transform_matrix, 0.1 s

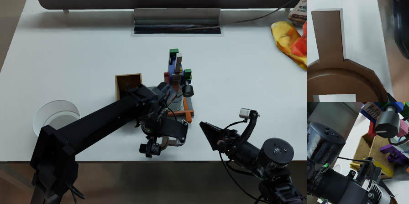R 315 -120 206, 65 75 -14, 37 -47 -80, 30. L 335 8 53, -3 -16 -99, -99 13 0, 71. Camera -4 -5 852, 51 4 -86, 6 -100 0
right matrix: 0.663 0.370 0.650 0.315 -0.468 -0.473 0.746 -0.120 0.584 -0.800 -0.140 0.206; gripper: 0.030
left matrix: -0.128 -0.991 -0.025 0.335 -0.978 0.130 -0.164 0.008 0.166 0.004 -0.986 0.053; gripper: 0.071

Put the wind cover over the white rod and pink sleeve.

right gripper: 0.031
left matrix: -0.128 -0.992 -0.021 0.335 -0.977 0.130 -0.169 0.009 0.170 -0.001 -0.985 0.057; gripper: 0.030
